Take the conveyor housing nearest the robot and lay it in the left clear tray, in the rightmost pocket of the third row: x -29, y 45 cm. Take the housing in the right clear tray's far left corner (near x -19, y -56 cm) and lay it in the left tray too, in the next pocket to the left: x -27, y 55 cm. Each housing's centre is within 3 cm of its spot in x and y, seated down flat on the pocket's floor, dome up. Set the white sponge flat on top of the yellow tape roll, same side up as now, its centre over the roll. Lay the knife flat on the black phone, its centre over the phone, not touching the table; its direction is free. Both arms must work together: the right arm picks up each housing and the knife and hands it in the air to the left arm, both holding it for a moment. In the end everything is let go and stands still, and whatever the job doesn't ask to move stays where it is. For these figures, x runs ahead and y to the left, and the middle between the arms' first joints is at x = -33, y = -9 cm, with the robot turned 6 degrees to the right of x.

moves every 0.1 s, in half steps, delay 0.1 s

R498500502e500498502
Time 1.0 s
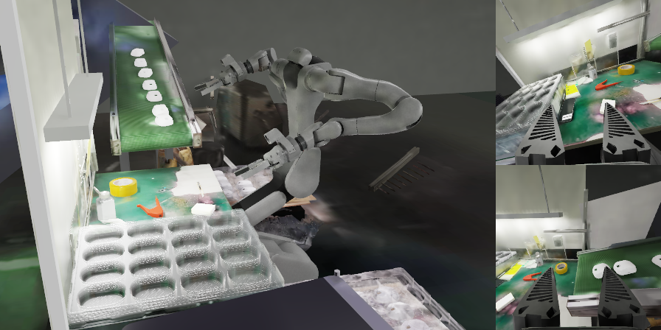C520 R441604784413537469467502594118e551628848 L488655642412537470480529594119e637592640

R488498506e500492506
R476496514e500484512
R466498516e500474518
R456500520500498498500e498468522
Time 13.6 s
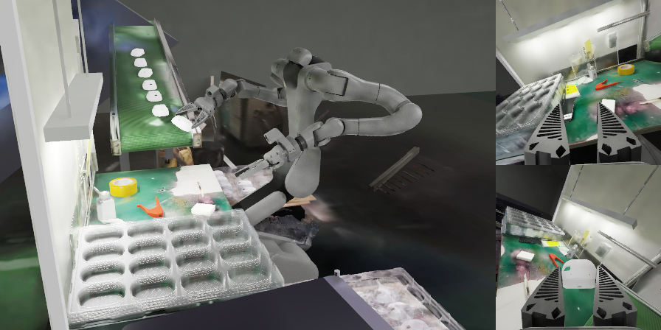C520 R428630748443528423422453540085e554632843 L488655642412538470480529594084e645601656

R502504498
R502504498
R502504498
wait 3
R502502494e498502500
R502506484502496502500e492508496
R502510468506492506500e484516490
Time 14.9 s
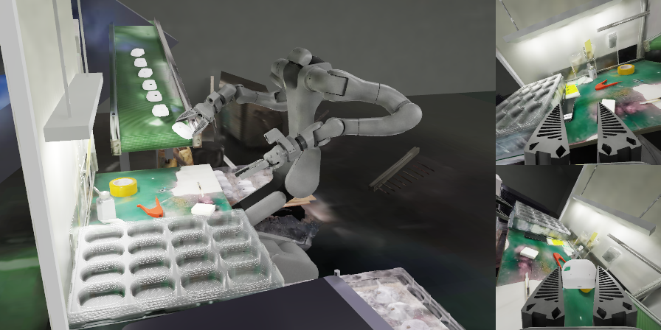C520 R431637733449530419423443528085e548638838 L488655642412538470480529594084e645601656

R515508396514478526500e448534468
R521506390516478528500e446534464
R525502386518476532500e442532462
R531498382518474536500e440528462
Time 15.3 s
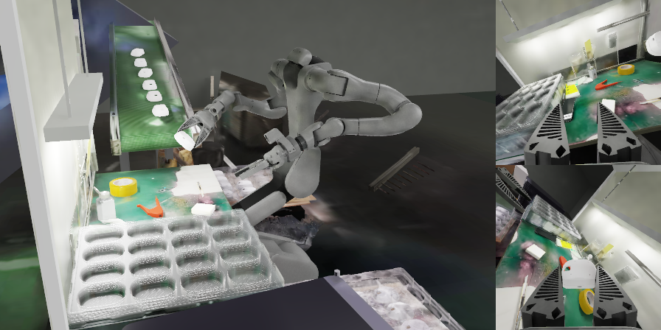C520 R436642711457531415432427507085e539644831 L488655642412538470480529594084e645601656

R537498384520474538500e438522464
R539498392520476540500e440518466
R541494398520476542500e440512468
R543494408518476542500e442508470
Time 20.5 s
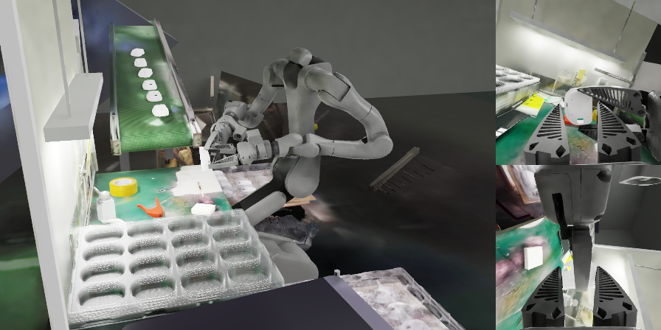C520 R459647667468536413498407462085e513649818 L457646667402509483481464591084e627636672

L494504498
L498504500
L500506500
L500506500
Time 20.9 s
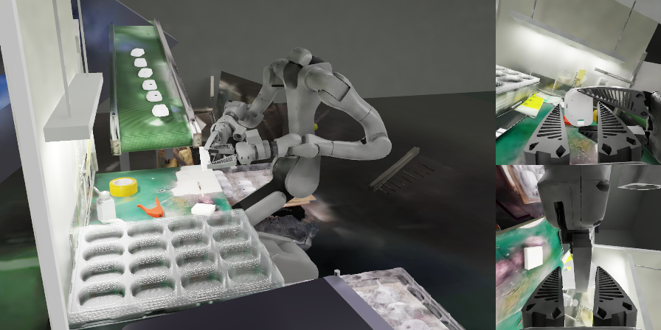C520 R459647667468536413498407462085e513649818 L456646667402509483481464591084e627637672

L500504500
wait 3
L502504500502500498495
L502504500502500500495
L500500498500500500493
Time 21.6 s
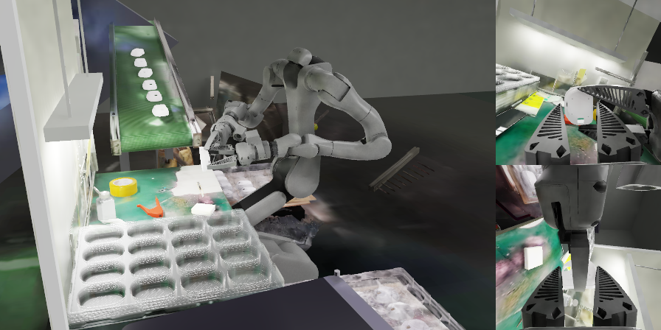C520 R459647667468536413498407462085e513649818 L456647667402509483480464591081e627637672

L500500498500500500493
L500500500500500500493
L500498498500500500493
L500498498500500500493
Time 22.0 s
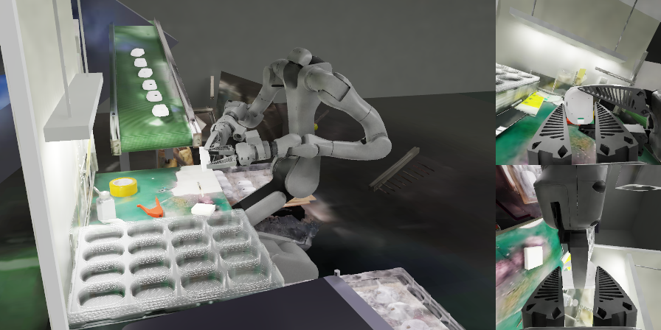C520 R459647667468536413498407462085e513649818 L456647667402509483481464591068e627637672

L500498498500500500493
L500498500500500500493
L500498500500500500495
L500498500500500500495
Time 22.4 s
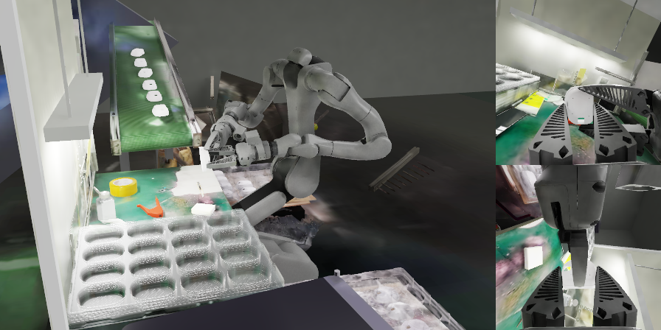C520 R459647667468536413498407462085e513649818 L456647667402510483480464591064e627637672

L500498500500500500507
hold
hold
hold
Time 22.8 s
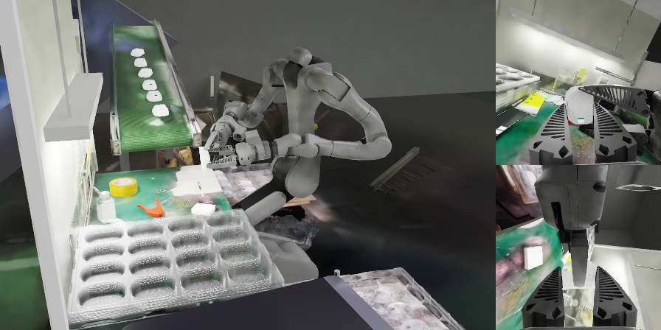C520 R459647667468536413498407462085e513649818 L456647667402510483480464591064e627637672

R500500500500500500522
R500500500500500500522
R500500500500500500514
hold
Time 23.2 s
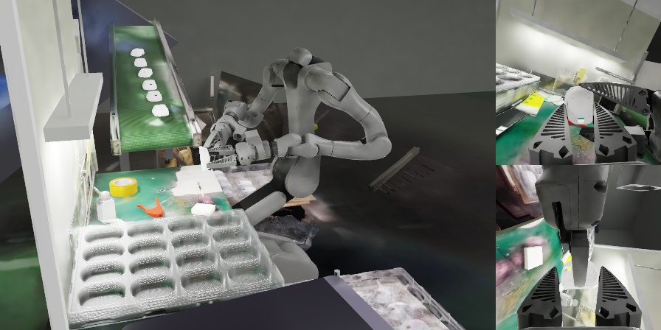C520 R459647667468536413498407462103e513649818 L456647667402510483480464591064e627637672

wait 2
R500500500
R502500506
R504498510
R504494516
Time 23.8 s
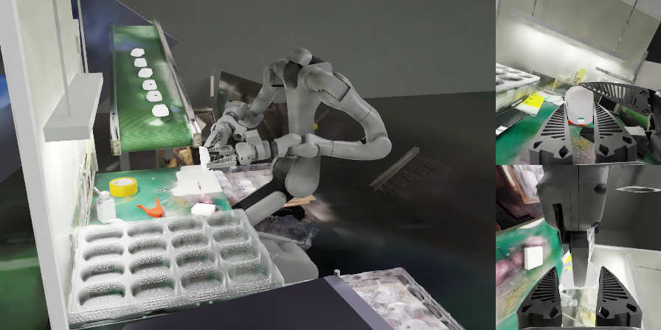C520 R459647668468536412498407462104e514648818 L456647667402510483480464591064e627637672

R504492518
R504494520
R502498514
R502498512
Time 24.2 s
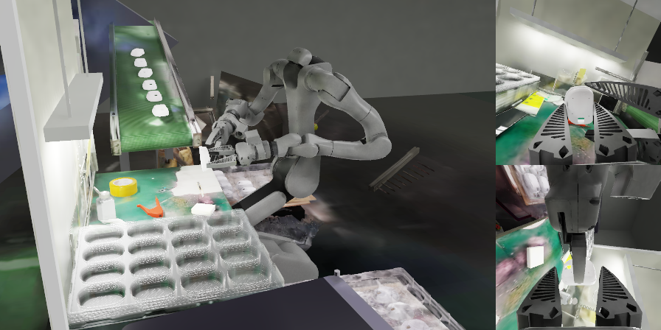C520 R461645671468536412498407462104e514647822 L456647667402510483480464591064e627637672

R502496514
R502496516
R502498514
R502498512
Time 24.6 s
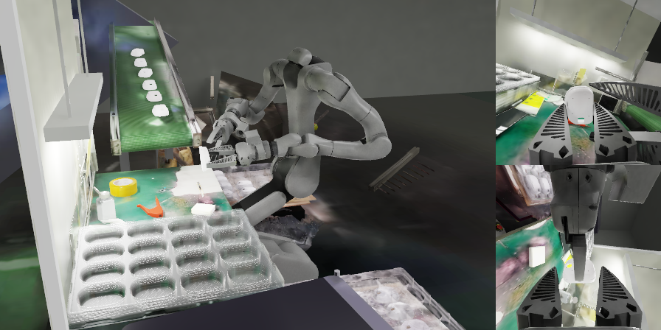C520 R461644673468536412498407462104e515646824 L456647667402510483480464591064e627637672

R502498510
R500498510
R500496510
R500496510
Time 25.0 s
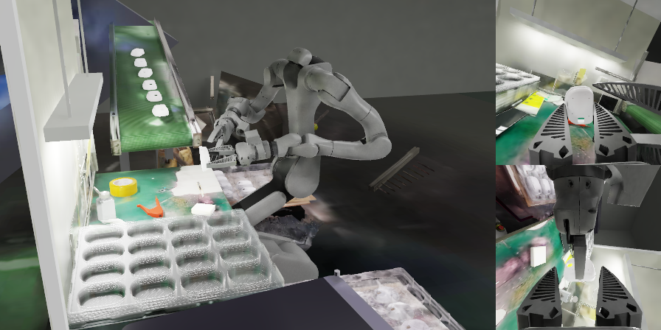C520 R462644675468536412498407462104e516645826 L456647667402510483480464591064e627637672

R500498508
R500498508
R498498508
R498498506
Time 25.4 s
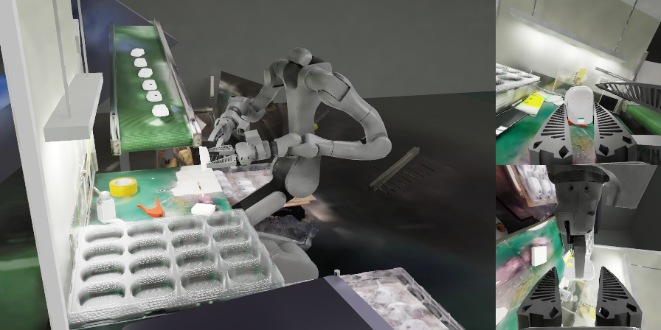C520 R463643676468536412498407462104e516644827 L456647667402510483480464591064e627637672

R500498506
R500498506
R500498508
R498498506
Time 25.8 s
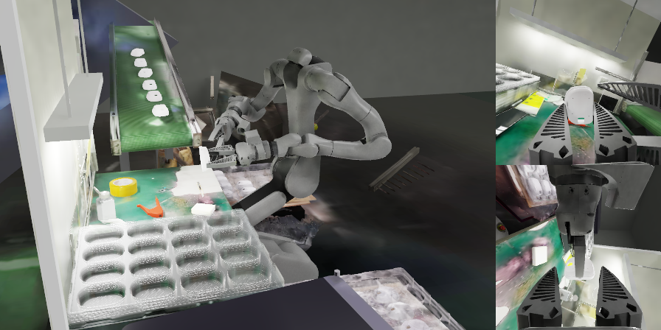C520 R463643677468536412498407462104e516644828 L456647667402510483480464591064e627637672

R498500506
R498498506
R500498506
R500498506
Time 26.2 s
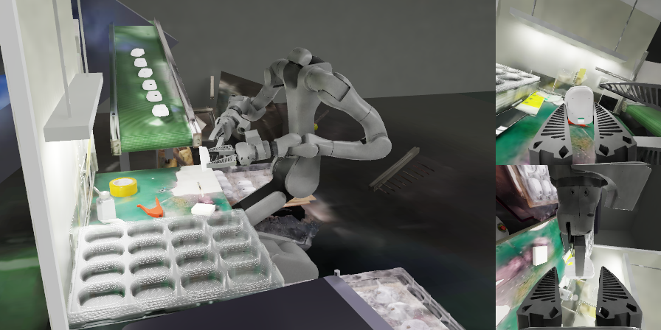C520 R463643678468536412498407462104e516643829 L456647667402510483480464591064e627637672

R498498506
R498498506
R498498504
hold
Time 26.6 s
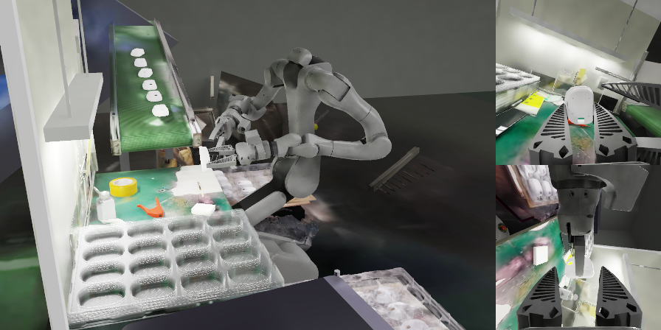C520 R463642678468536412498407462104e517643830 L456647667402510483480464591064e627637672

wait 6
L502502498498502500500e504496498
L506510492492506498500e508490492
L514522484484510494500e516480482
L522538482478514488500e524470474
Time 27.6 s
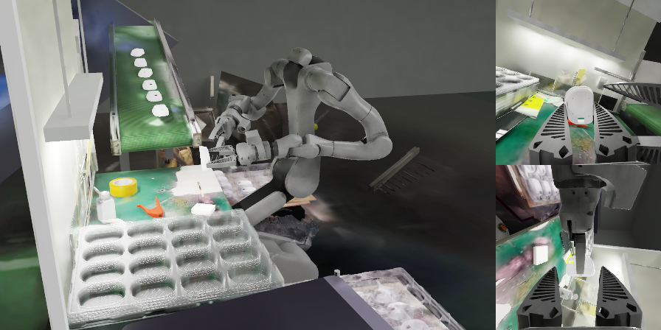C520 R463642678468536413498407462104e517643830 L457647665401509486483469594064e629635670

L530550480472520482500e528460468
L540558474466524478500e532452462
L550564470464528474500e534444460
L562568468466530470500e532436458
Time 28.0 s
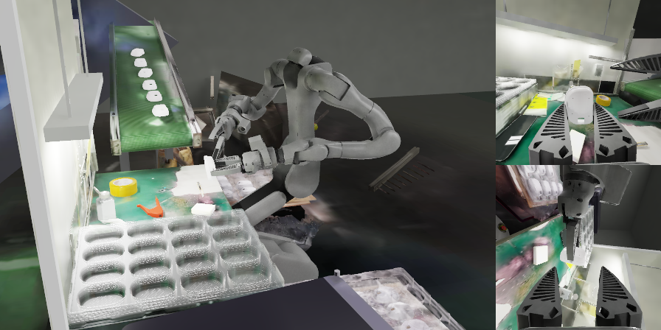C520 R463642678468536413498407462104e517643830 L464658658402521498496493600064e634626663

L574568463466530468500e532430458
L582566459468530466500e528426460
L588562455470528462500e524426462
L594554451472526462500e520426464
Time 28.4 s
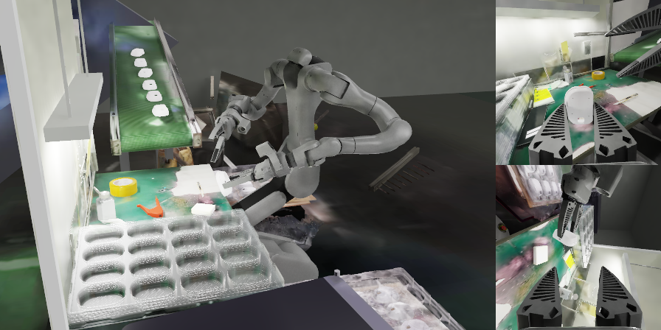C520 R463642678468536413498407462104e517643830 L480669649411544510518514597064e640612656

L592538455476524464500e516430470
L586528457480520466500e510436474
L576518461482516470500e506444478
L564510466486514476500e504454482
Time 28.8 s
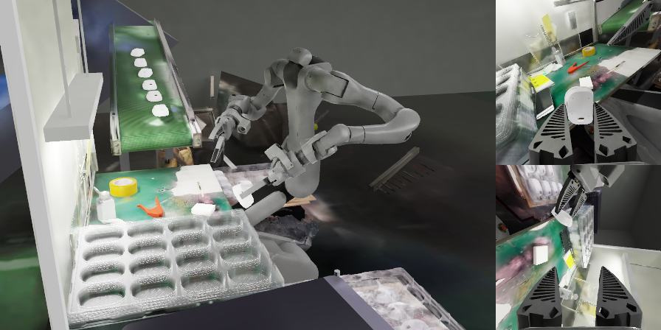C520 R463642678468536413498407462104e517643830 L495674640423563514534522591064e642601651

L548506476490510482500e502466488
L530506482494504488500e500478492
L514506492498502494500e500490496
L504502498
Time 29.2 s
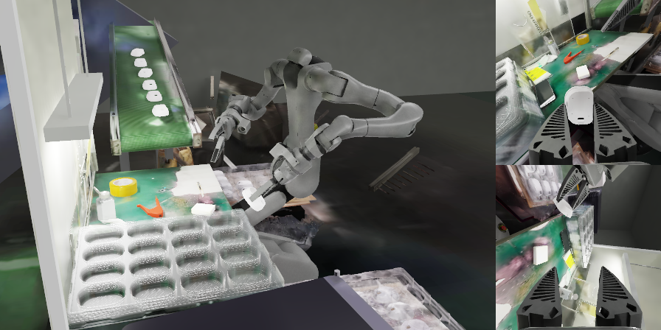C520 R463642678468536413498407462104e517643830 L503675636431571514542523588064e643595649

hold
hold
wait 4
L518522478500492494500e502502504
L567580429502476480500e504506508
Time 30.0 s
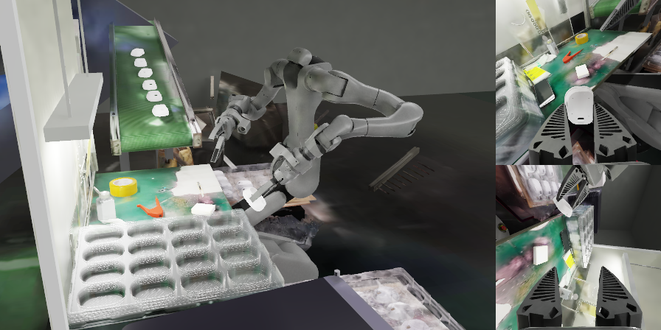C520 R463642678468536413498407462104e517643830 L505676635433573513541522588064e643595649

L641652377506456460500e504514514
L721704356510440444500e506520518
L655630417508460462500e504514512
L690630439510458458500e504514514
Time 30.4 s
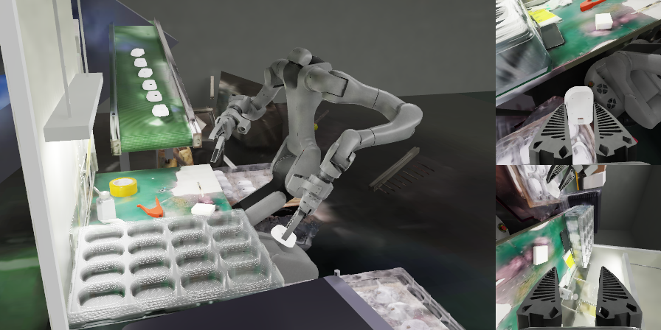C520 R463642678468536413498407462104e517643830 L533704613452588500519510598064e644597651

L774664448514446442500e504520518
L704614472510462458500e504514516
L688584499510466464500e504512514
L710584516510464458500e502514516
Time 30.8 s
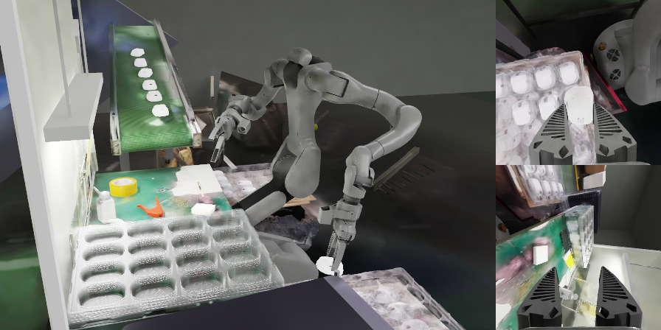C520 R463642678468536413498407462104e517643830 L575729605482598498492501600064e644600653

L678564523508470464500e502512514
L572522513504488486500e502504506
L516504504
L502502502
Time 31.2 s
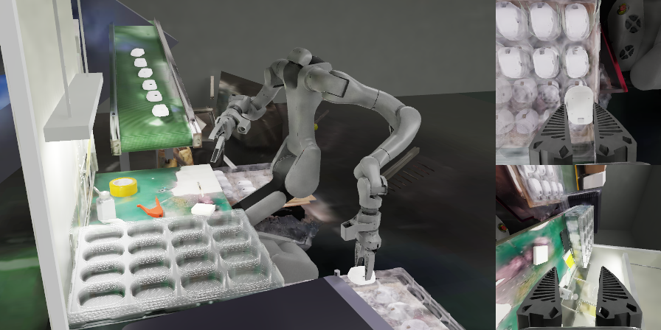C520 R463642678468536413498407462104e517643830 L602738608500600501477499597064e644602655

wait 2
R500500500500500500495 L502504500
R500500500500500500495 L502508500
R500500500500500500493 L500518500
R500500500500500500493 L498524498
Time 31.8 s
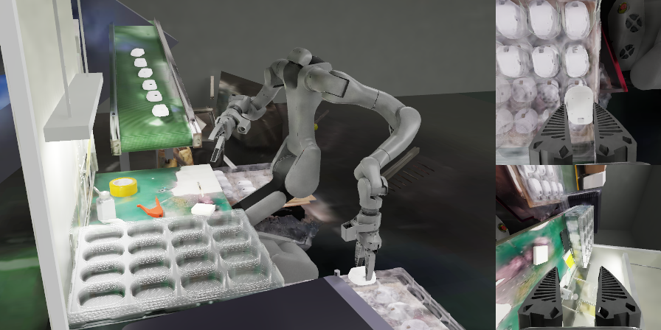C520 R463642678468536413498407462098e517643830 L602740608500600501476499597064e644603655

R500500500500500500493 L496528498
R500500500500500500493 L496528498
R500500500500500500493 L496528498
R500500500500500500493 L496528496
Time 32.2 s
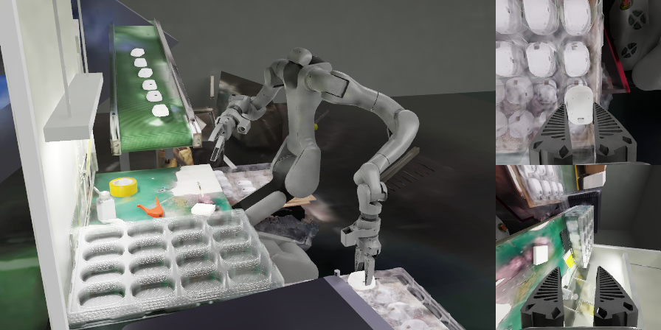C520 R463642678468536413498407462086e517643830 L602746608500600501476499597064e642606655

R500500500500500500493 L496526496
R500500500500500500493 L496526496
R500500500500500500493 L496520498
R500500500500500500493 L496514498
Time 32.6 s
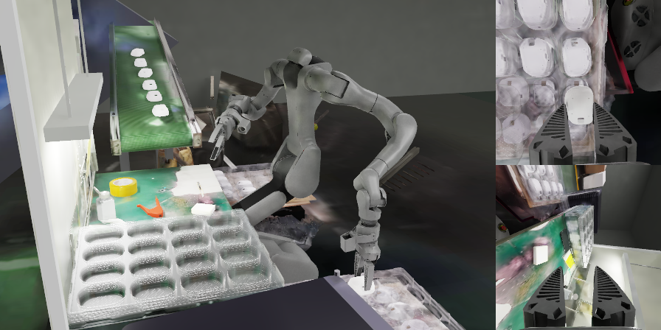C520 R463642678468536413498407462076e517643830 L602750608500600501476499597064e641608654

L498506498
hold
hold
hold
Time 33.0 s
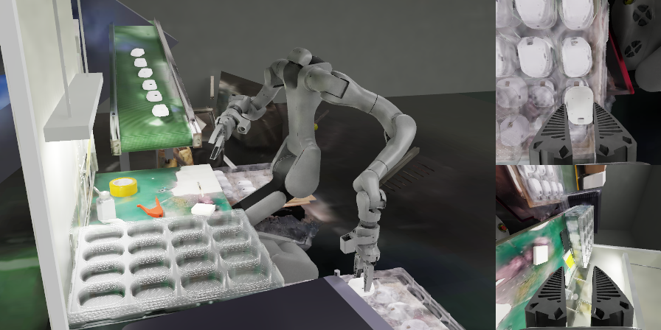C520 R463642678468536413498407462070e517643830 L602751608500600501476499597064e641609654

hold
hold
L500500500498500500514
L500500500498500498507
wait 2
